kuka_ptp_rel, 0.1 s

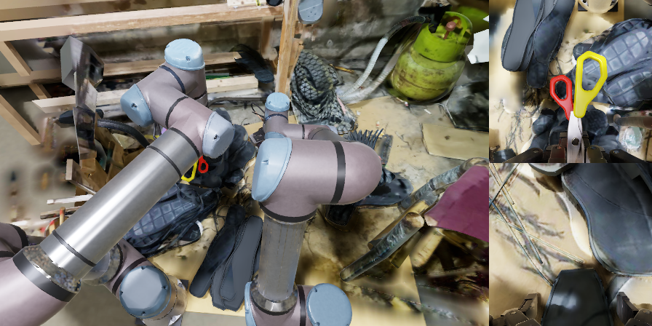R joints 92 -63 107 -133 -89 59, 570 -74 9, 0 0 -100, 83 55 0, 87. L joints 58 -105 105 -89 -90 -31, 390 146 308, -1 0 -100, 0 100 0, 17. Camera -90 -10 1001, 53 3 -85, 8 -100 2

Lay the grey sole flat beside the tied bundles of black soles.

R: PTP_REL {A1 0.00, A2 -0.01, A3 0.01, A4 0.00, A5 0.00, A6 0.10}
R: GRIP(83.6)
L: GRIP(0.0)
